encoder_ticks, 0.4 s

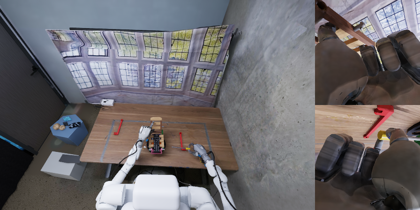R joints -94 -42 17 -106 -23 25 4, 422 -291 87, 28 50 -82, -96 21 -20, 13, tips -49 -157 229, -47 -177 229, -23 -147 130, -4 -151 127, 16 -156 123. L joints 61 25 26 -106 80 8 32, 563 48 235, 87 -22 -45, 47 4 88, 63, tips -75 131 225, -77 209 224, -30 149 127, -9 149 125, 11 154 120. Camera -87 5 1293, 65 0 -76, 2 -100 1
974,1565,2243,839,1790,2333,2089,13,-49,-157,229,-47,-177,229,-23,-147,130,-4,-151,127,16,-156,123,2747,2337,2339,838,2960,2135,2410,63,-75,131,225,-77,209,224,-30,149,127,-9,149,125,11,154,120

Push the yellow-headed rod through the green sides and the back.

1114,1535,2166,859,1821,2297,2152,0,-49,-157,229,-47,-176,229,-23,-147,130,-4,-151,127,16,-156,123,2747,2337,2339,838,2960,2135,2410,20,-75,131,225,-77,208,224,-30,149,127,-9,149,125,11,154,120
